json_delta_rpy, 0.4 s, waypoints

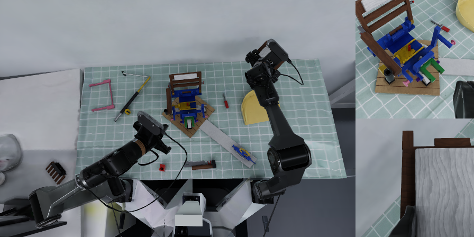R 468 -295 273, 61 -34 -72, -68 -70 -24, 83. L 197 83 331, 60 -48 -65, -63 -78 0, 0. Camera 0 -11 1062, 30 6 -95, 1 -100 -6

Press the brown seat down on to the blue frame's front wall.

{"right": {"position": {"x": -69.4, "y": 152.7, "z": 16.7}, "rotation": {"roll": -0.1, "pitch": 4.2, "yaw": 25.0}, "grip": 0.42}, "left": {"position": {"x": -0.1, "y": 0.1, "z": 0.1}, "rotation": {"roll": -0.1, "pitch": 0.0, "yaw": 0.0}}}
